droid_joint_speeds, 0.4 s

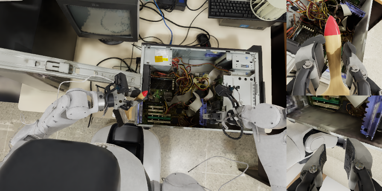R joints -47 20 46 -108 41 -3 79, 262 -393 274, -2 50 -87, 3 -86 -50, 27. L joints 64 -66 -50 -126 32 -3 -53, 315 -92 306, 23 -91 -35, -88 -34 32, 24. Camera 228 -113 1025, 13 1 -99, 9 -100 1

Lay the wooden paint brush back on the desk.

[0.00, 0.00, 0.00, 0.00, 0.00, 0.00, 0.00, 0.78, 0.49, 0.82, -0.14, -0.13, 0.05, -0.02, -0.77, 1.00]
